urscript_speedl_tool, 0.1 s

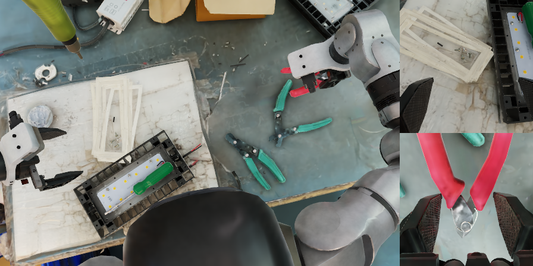R 247 614 253, -3 100 1, -22 -2 98, 45. L -239 570 84, 68 68 28, 48 -11 -87, 82. Camera 663, 0 98 21, 100 0 0

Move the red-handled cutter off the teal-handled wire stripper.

speedl(in_tool([-0.002, 0.018, 0.072, 0.01, -0.02, -0.14]), a=5) # right
rq_move(255) # right
speedl(in_tool([0.000, 0.000, 0.000, 0.00, 0.00, 0.00]), a=5) # left
rq_move(0) # left
